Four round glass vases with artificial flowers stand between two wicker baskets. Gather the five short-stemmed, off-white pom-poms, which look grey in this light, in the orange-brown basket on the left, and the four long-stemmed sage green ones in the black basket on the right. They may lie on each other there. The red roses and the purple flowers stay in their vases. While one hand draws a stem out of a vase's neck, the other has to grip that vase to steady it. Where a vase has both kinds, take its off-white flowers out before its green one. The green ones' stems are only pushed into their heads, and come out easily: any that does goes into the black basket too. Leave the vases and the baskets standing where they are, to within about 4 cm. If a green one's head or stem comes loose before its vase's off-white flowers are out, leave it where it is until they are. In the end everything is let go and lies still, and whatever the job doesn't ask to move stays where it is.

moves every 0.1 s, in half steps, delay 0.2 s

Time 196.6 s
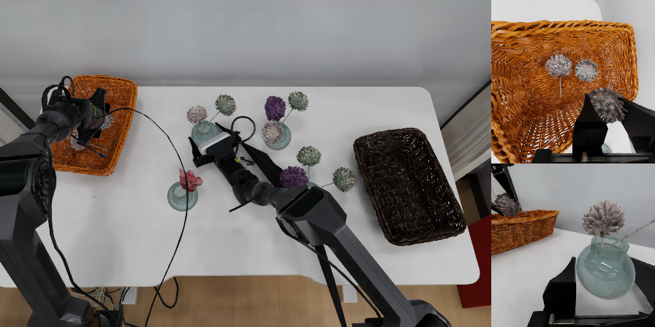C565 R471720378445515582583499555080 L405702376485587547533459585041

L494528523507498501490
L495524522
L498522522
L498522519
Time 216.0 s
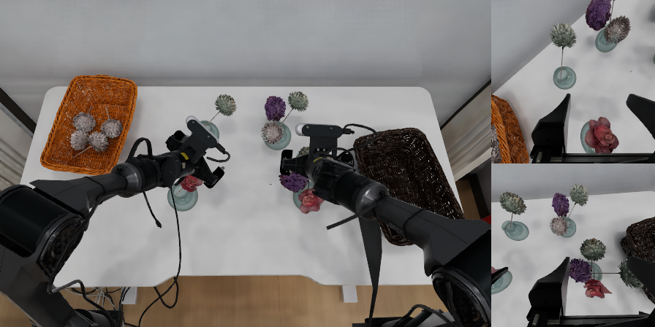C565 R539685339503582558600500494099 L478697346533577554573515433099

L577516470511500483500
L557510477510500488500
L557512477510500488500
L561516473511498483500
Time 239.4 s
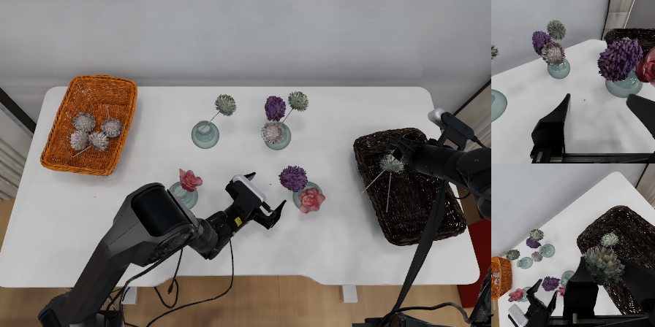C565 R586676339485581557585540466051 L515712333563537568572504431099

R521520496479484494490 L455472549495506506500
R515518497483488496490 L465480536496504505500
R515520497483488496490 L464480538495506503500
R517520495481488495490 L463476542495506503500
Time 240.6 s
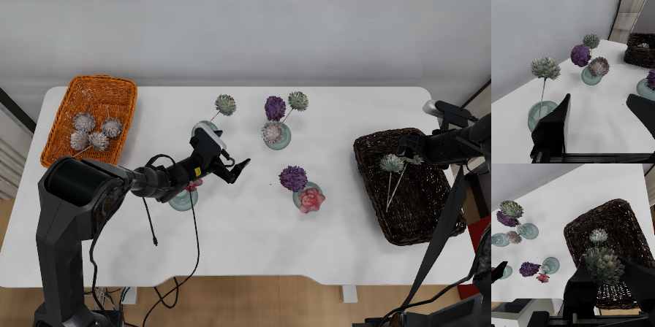C565 R594681339483594530595524480051 L492699356565543562568503427099

R510546498479482494490 L441494553500506503500
R505538497484486495490 L453500542
R503546497482486493490 L452516536495506503500
R501556498481484492490 L445528535493508502500
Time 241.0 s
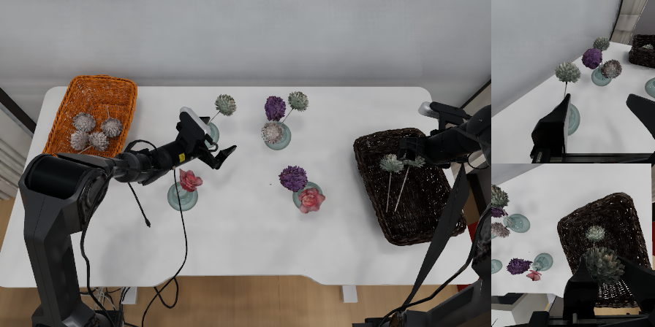C565 R596685339484596522597520484051 L485697362567542561566504425099

R503568500479482491490 L436534541493510502500
R503554497484486495490 L449526531496508502500
R500560497488488496490 L458534520496508499500
R498566499490490497490 L467544509496510499500
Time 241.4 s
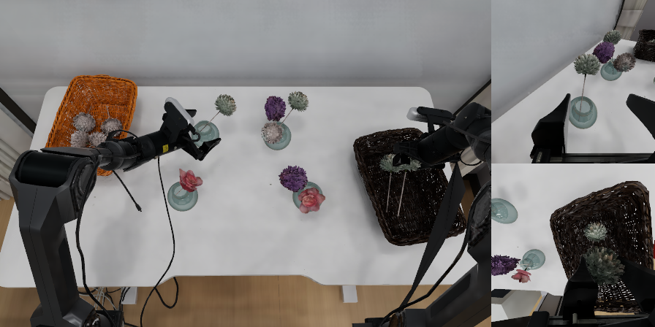C565 R597694340487598511599514492051 L474699370568545558563504423099

R499568502491492495490 L468548507496510499500
R500564503494494495490 L469544506496508499500
R500542503498496496490 L482528506498506499500
R499534502 L493524502
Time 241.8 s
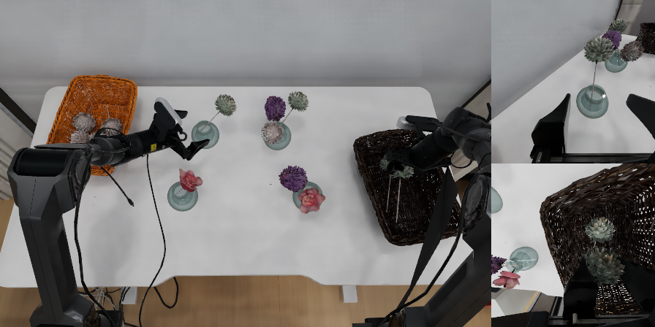C565 R597702339487599504599513496051 L467705372570546554560502420099

R498532499 L503526500498506499500
R498536496 L505528497
R497536495 L503526497
R497532495 L501524498
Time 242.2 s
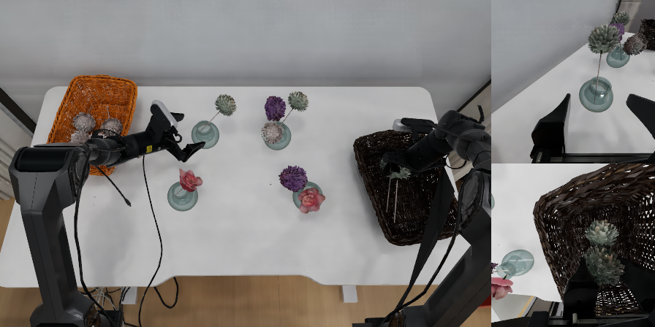C565 R597706340488599505599512497051 L465709372572546552559501419099

R495532493 L501524498
R495530493 L500522500500504497500
R495530493 L500520503
R495524493 L499514504
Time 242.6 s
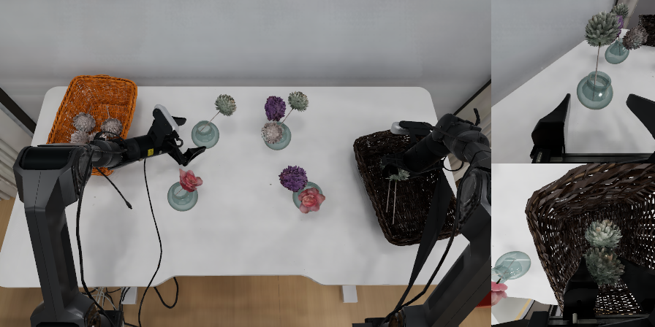C565 R597709340489599504599511497051 L466713371573547550557501418099

R494520495 L502510501
R494518495 L502506501
R494516495 L503504503
R495516493 L503504503
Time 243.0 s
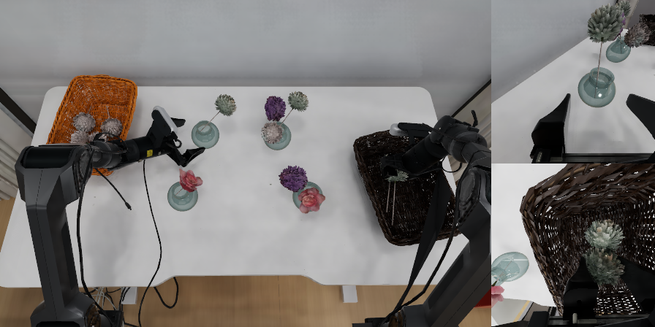C565 R597711340489599504599511497051 L465714371573546550557500418099

R495514493 L503506503
R497512495 L503506500
R497508497
R498504499
hold
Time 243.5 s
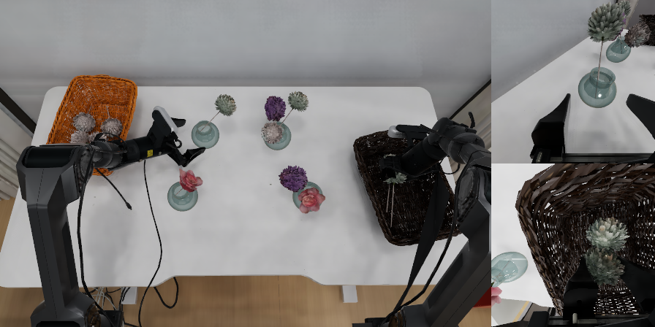C565 R597712339489599503599511497051 L465715371573546550557500418099

hold
hold
R500500500500500500519
R500500500500500500520
R500500500500500500514
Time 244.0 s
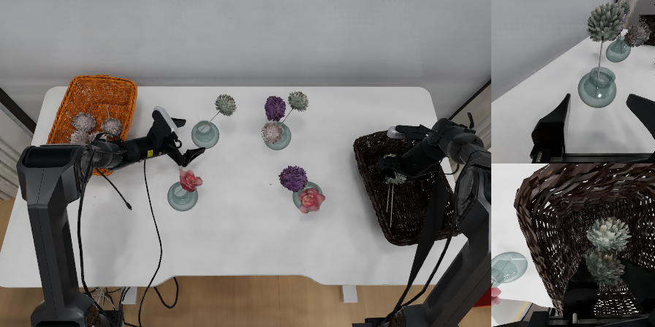C565 R597713339489599503599511497053 L465715371573546550557500417099

hold
hold
hold
hold
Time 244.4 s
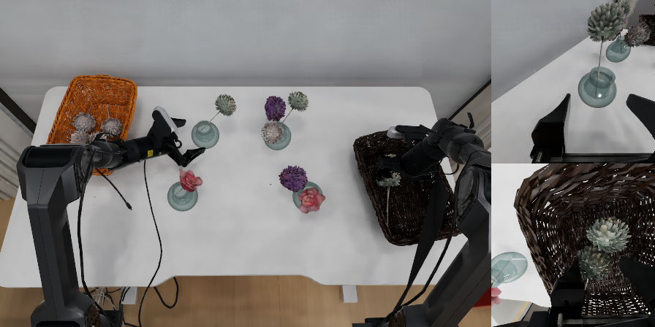C565 R597713339489599503599511497069 L465715371573546550556500417099

R500470500 L511506506
R501440498 L522510511
R488418508507504504500 L533516517
R474406520513506506500 L538520520
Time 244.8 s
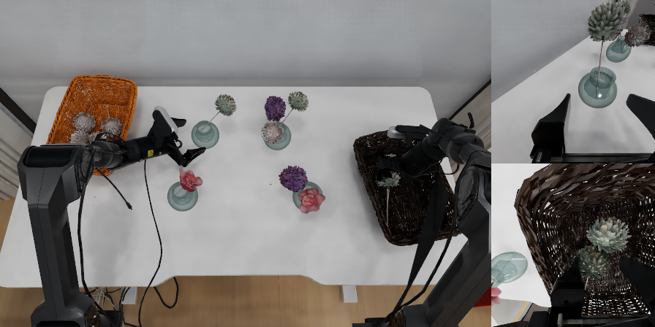C565 R597712339489599503599511498069 L466715371574546550556500417099

R471418523515508507500 L529520521
R452436528518510510500 L519518518
R436450528520512511500 L515516517496496502500
R422456529523514513500 L512514517496494502500
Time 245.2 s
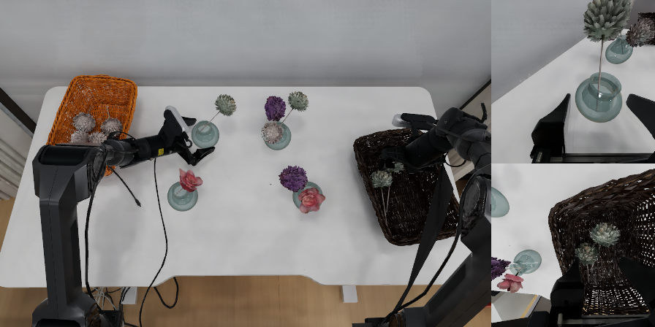C565 R593700341486599510599514496069 L472718374575545549554501416099

R445470520516510508500 L507510514496494502500
R445474523516510508500 L502508507
R437476523519512508500 L498506506497496500500
R426474527522514511500 L496504505
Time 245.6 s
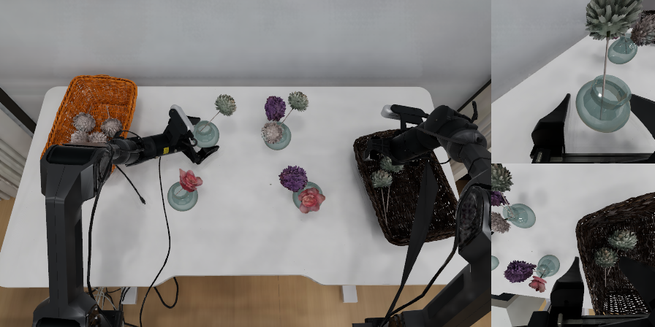C565 R582695345481596519598521493069 L474719375575545548554501416099

R443478523518512507500 L496504505497494500500
R443478523519512508500 L496502505497494500500
R436478525521512509500 L496504505
R426476527522514511500
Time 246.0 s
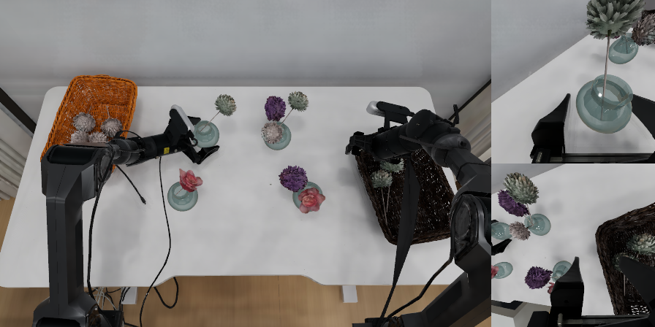C565 R571694348478593528596525490069 L474720376575545549554501416099

R444478521516510508500
R444478521518510510500
R435478522520512511500
R423478528522514511500
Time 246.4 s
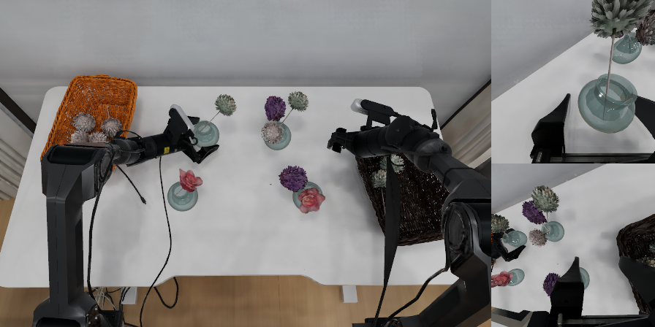C565 R560692350476589538594531488069 L474720376574546550556500417099

R441478522516510508500
R444478521518510510500
R437480523520512511500
R424478526524514512500
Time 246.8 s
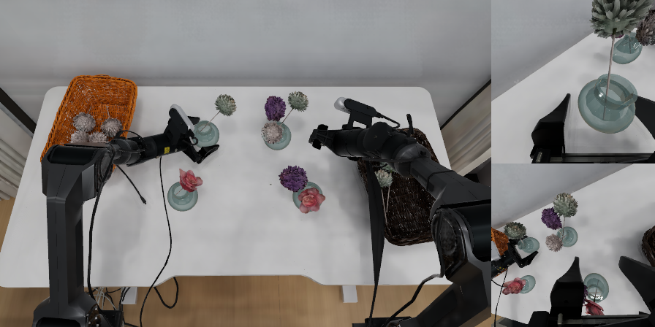C565 R548691353474584547592536487069 L474720376574546550556500417099

R442482520518510510500
R444486518516510508500
R437490521516510508500
R424490523520512511500
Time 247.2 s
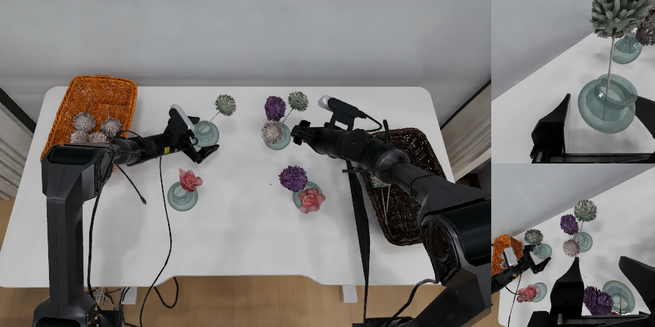C565 R537689356472577557590542486069 L474720376574546550556500417099

R444490518515510510500
R443486523518510510500
R435482529520512511500
R420478535524512512500
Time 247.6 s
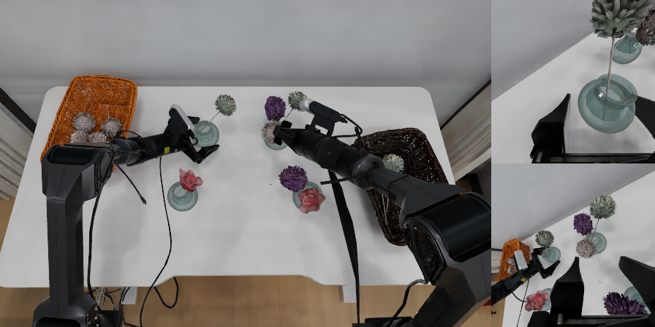C565 R526690358472572563587547486069 L474720376573546550556500417099

R439480527518510510500
R440482529521510509500
R434484534522510511500
R423484540524512512500
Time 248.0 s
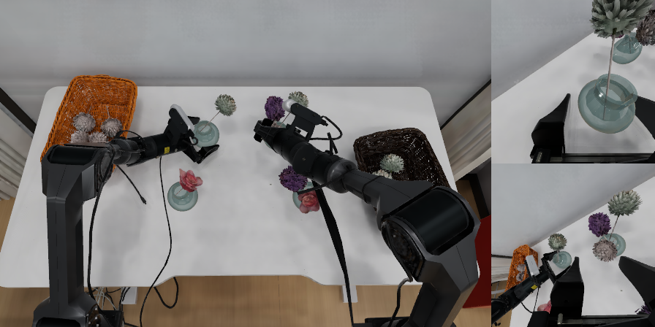C565 R516689360472565570584552485069 L474720376573546550556500417099

R440482529518508510500
R442488533518510510500
R439494540521512509500
R428496550525514510500
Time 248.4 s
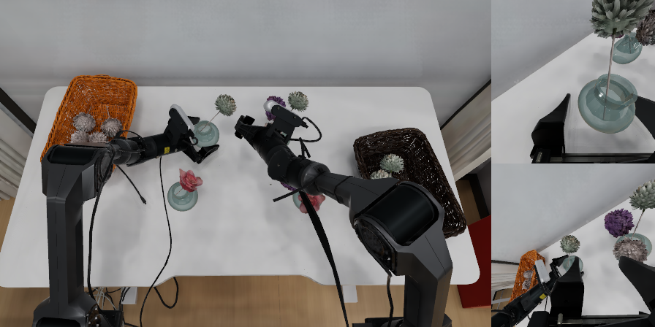C565 R505690364473557577581557486069 L474720376573546550556500417099

R448492535518508510500
R457496543514506509500
R464500553512506507500
R466502557511506506500
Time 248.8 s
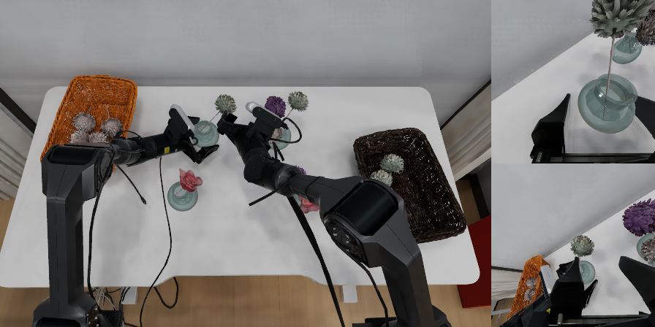C565 R494693370476548584578561488069 L474720376573546550556500417099

R474502551510506503500
R484496536509504502500
R491492534507502501500
R492490532506500502500
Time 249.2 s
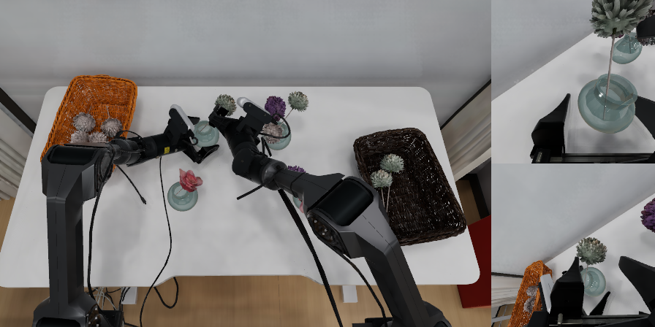C565 R489696377477545586576563488069 L474720376573546550556500417099

R493490533
R494492529
R494494526
R494494523
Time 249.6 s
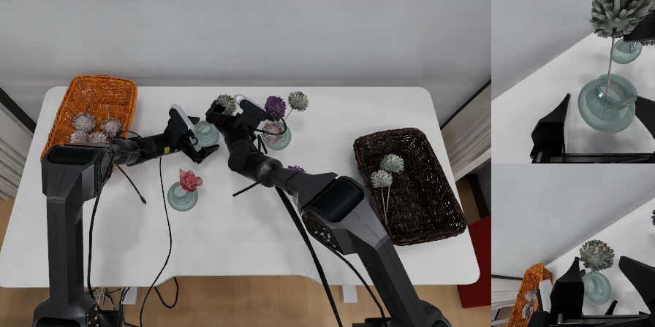C565 R487697381477543587576564489069 L474720376573546550556500417099

R492494522
R492494522
R496492517
R497490513
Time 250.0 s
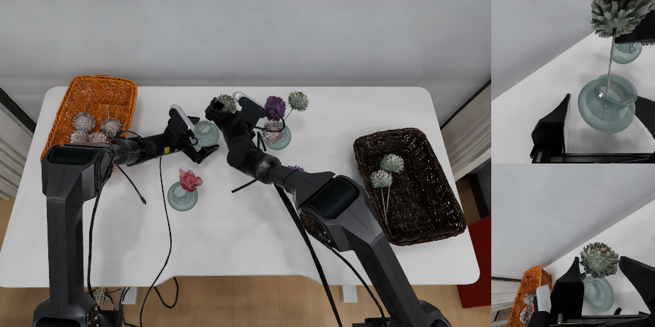C565 R487698384477543588576564488069 L474720376573546550556500417099

R498486509
R496486507
R496486507
R498486509
R496488507
R499492504
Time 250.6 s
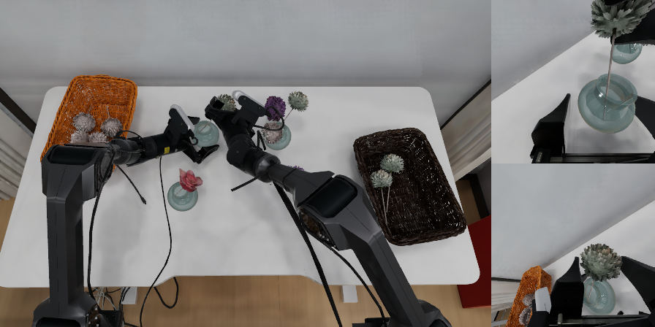C565 R487699385477543587576564489069 L474720376573546550556500417099

R499494502
hold
hold
R500498500500500500460 L500500500500500500470
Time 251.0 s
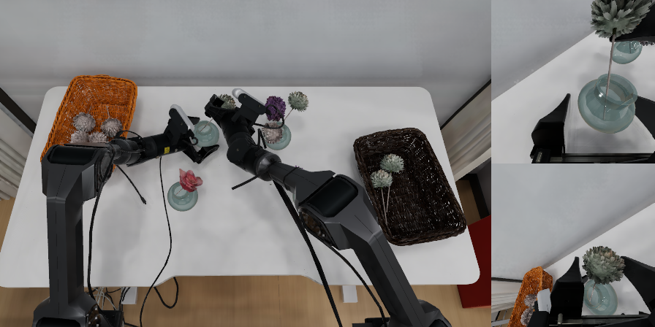C565 R486698386477542587576564489069 L474720376573546550556500417099

R500498500500500500460 L500500500500500500470
R500498500500500500473 L500498500500500500483
R500498500500500500477 L500500500500500500490
R500498500500500500477 L500500500500500500490
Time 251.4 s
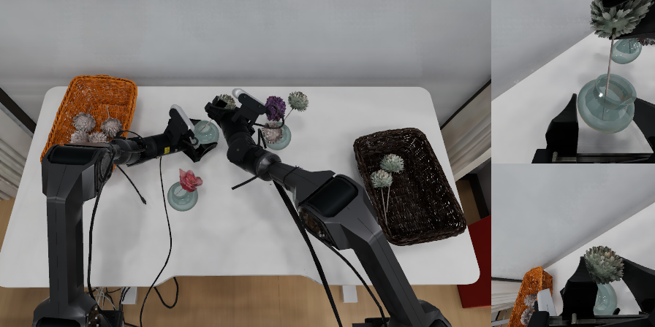C565 R486698386477543587576564489052 L474720376574546550556500417079

R500498500500500500477 L500500500500500500490
R514482509
R529464516
R538454520
R539454519
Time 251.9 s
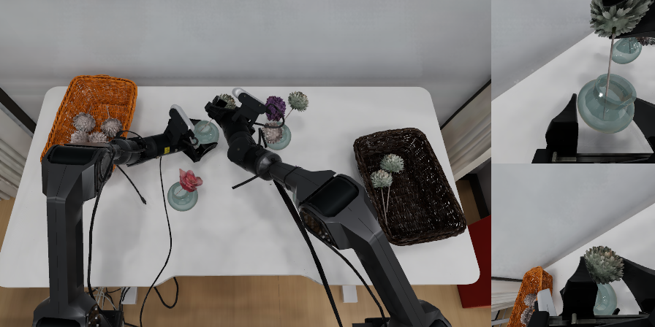C565 R487697386476543587576564490052 L474720376574546550556500417080

R533466514
R523478506
R517486504
R514488501
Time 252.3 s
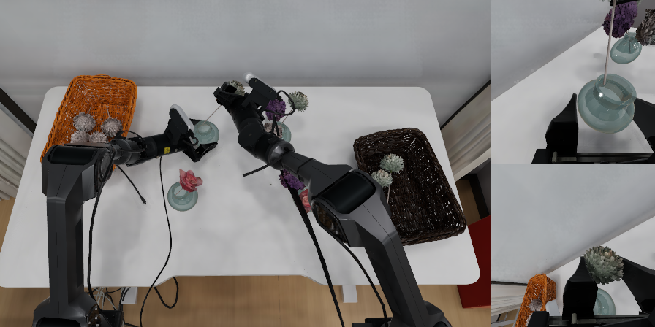C565 R493688390476541588576565490052 L474720376574546550556500417080

R513490500
R511490499
R510490500
R510490500
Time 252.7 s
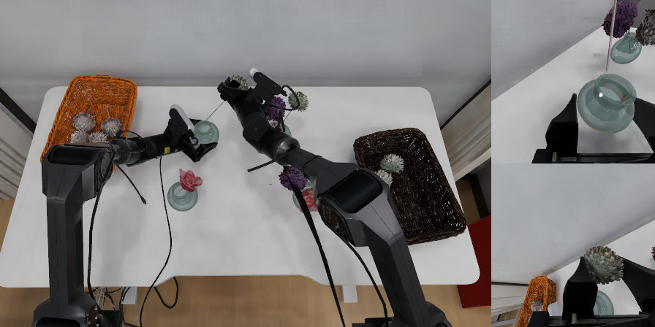C565 R494686391476542588576565490052 L474720376574546550556500417080

R510492500
R507496498
R504500498
R503502497
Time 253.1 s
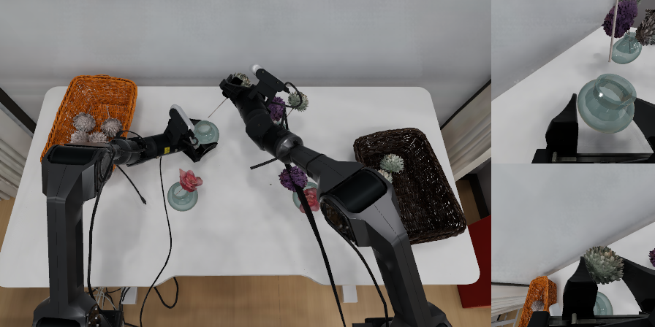C565 R496683392476542588576564490052 L474720376574546550556500417080

R503504497
R501504496
R503502497
R501502498
hold
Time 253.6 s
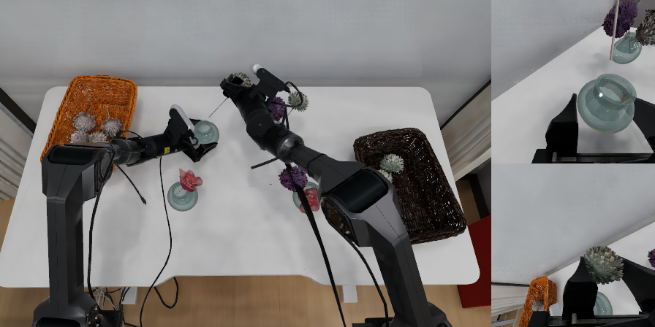C565 R496683392476542588576564489052 L474720376574546550556500417080

hold
R527490502500500497490 L500500500500500500521
R556478502498498496490 L500500500500500500521
R552478503 L500500500500500500514
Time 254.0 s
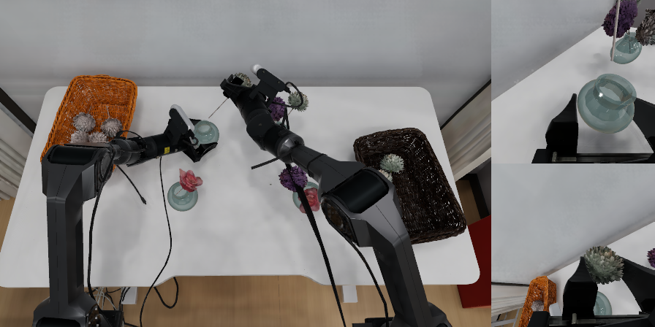C565 R496683391476542587576564489052 L474720376574546550556500417080

R559474507499498494490
R564474503498496493490
R571474499496494492490
R552480499498494493490
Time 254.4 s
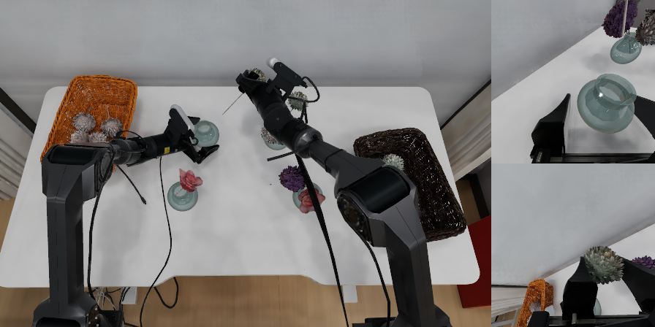C565 R507680392477544587577563488052 L474720376574546550556500417099

R555482499498494493490 L485490490
R563482495496494492490 L471482482
R570480490494492492490 L459472477
R555484496495494493490 L469468487
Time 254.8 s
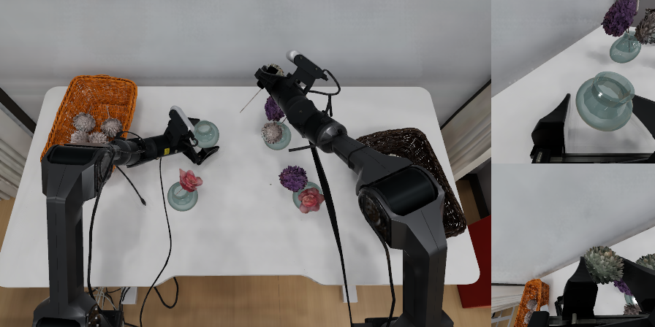C565 R517676392476547585579560489052 L473721374573547549556499417099

R556488492494494492490 L472454493507500501500
R564494485490492490490 L474444494506498502500
R572496479487490487490 L474436494506498505500
R555496486492492491490 L478452498505498504500
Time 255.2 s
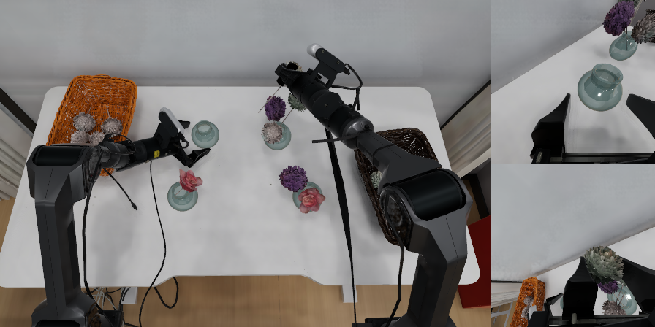C565 R528672391475551583581558489052 L467718372572548551558498419099

R555502480489494488490 L501458506502490510500
R560510471486492486490 L520456511501482514500
R569516463481490485490 L533448514503476518500
R551512475487492487490 L525456513504484511500
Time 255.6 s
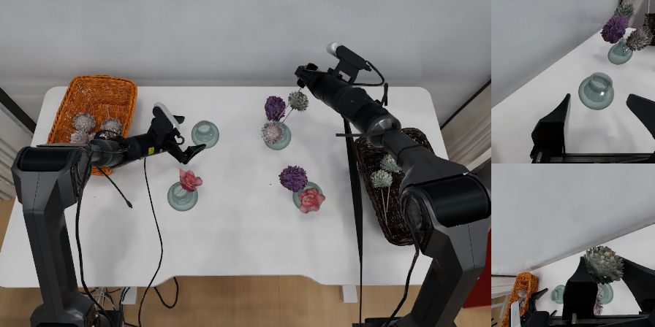C565 R539671388475557578584552489052 L466711372568550554561502421099

R551514472485494487490 L531464507504484511500
R558518464483492483490 L540470499501482514500
R565522455478490482490 L551470495502478517500
R573524451475490480490 L558468493500480516500
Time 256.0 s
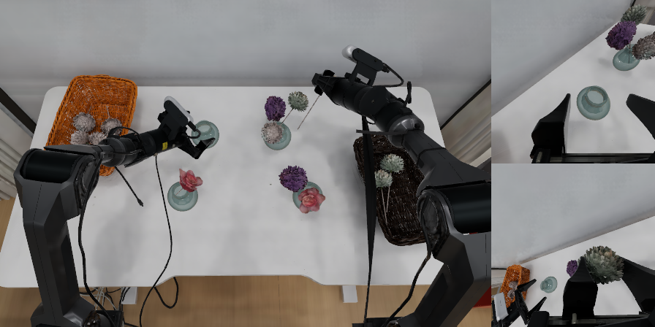C565 R549673382476565572588546488052 L471705373558555560569507428099

R572526450472490480490 L553468492499482514500
R565526452474492481490 L545470493497484513500
R563526451474492481490 L544468497497488510500
R566524451472492480490 L544462500496492507500
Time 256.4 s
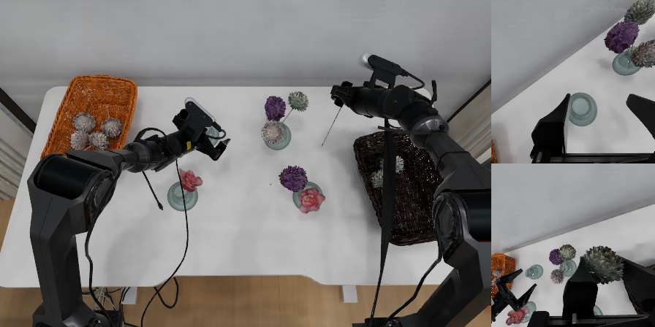C565 R561676374479577561593535488052 L481703370545562564575513435099

R561522454474492481490 L540462502496494505500
R562522453474494481490 L540462502495498503500
R564520454474492481490 L540462502493500502500
R557514462478494482490 L534464502493500499500
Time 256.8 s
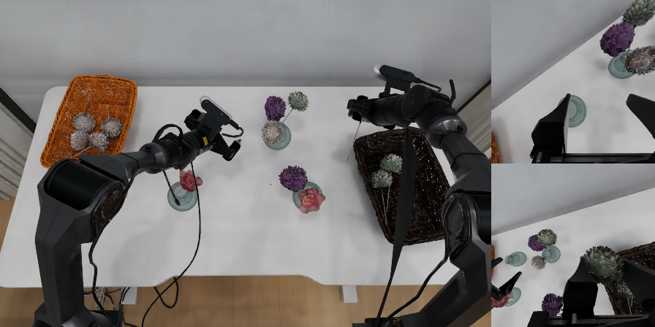C565 R571680365485587546596523488052 L487701368538567563577514438099

R560518461478494482490 L533464501491504495500
R563524458477492481490 L533466501488508493500
R560526461477492481490 L532466503489512491500
R560536458475492480490 L533468501487518484500
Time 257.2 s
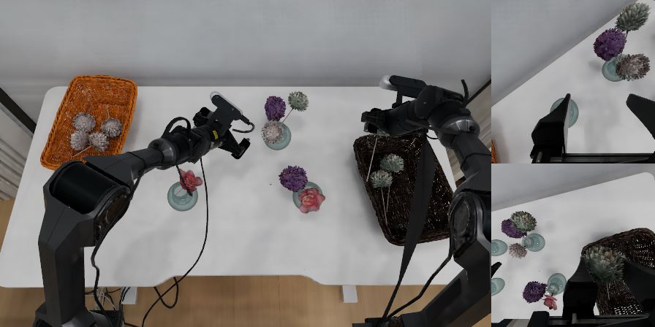C565 R581684357492594533598513488052 L492699367537572558577511437099

R560546458474492481490 L530472501487518481500
R562554455474492481490 L527478502486520479500
R561564454474492481490 L523486501486518479500
R556570453473492483490 L520490498488520477500
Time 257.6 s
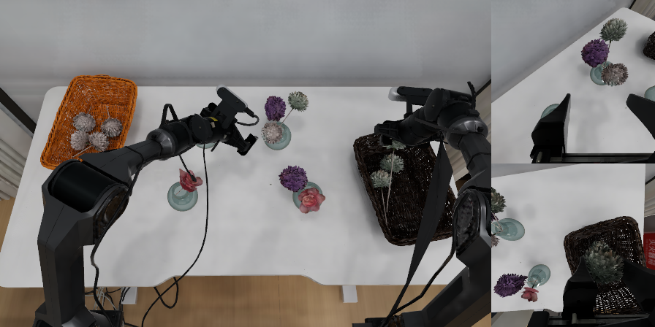C565 R589687351499597523600503491052 L498695366546573550573500431099

R554572453474492484490 L521492496489520476500
R538556466480494489490 L516490500494516482500
R526556480486496491490 L517492498494516482500
R518556491492496494490 L517494498495516481500
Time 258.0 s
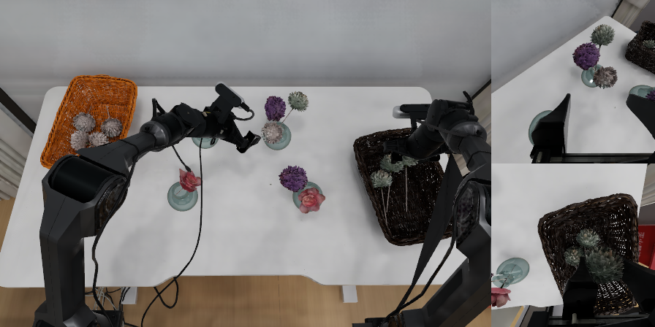C565 R599696343509599509600492495052 L500695366560570538565485425099

R515558494495496496490 L517494498495516481500
R513554497497498497490 L514494499497514482500
R511542499 L510492500499510486500
R509536502 L513492503500508487500
